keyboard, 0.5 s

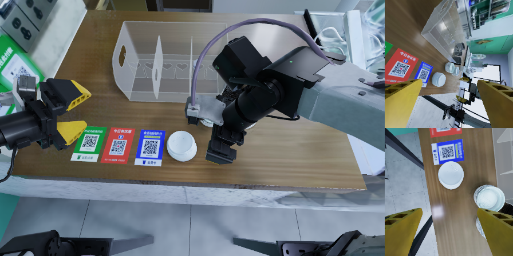R 49 420 204, -39 92 5, 18 2 98, 93. L -235 346 225, 58 48 66, 46 -86 22, 94. Camera 557, 0 88 47, 100 0 0

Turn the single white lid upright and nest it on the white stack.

R> a1
